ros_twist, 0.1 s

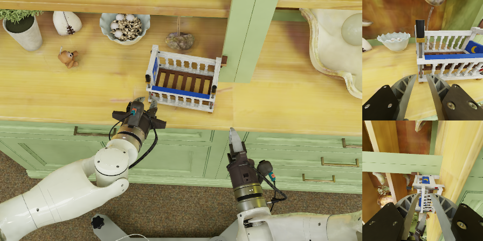R 463 -165 90, 98 18 -1, 0 -4 -100, 22. L 574 71 68, 88 -20 -44, -23 -97 0, 20. Camera 85 -26 1048, 40 0 -92, 0 -100 0

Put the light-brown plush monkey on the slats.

right_twist: {linear: {x: 0.000, y: 0.000, z: 0.000}, angular: {x: 0.00, y: 0.00, z: 0.00}}
right_gripper: {position: 0.022}
left_twist: {linear: {x: 0.001, y: 0.101, z: 0.067}, angular: {x: 0.02, y: -0.01, z: 0.20}}
left_gripper: {position: 0.061}
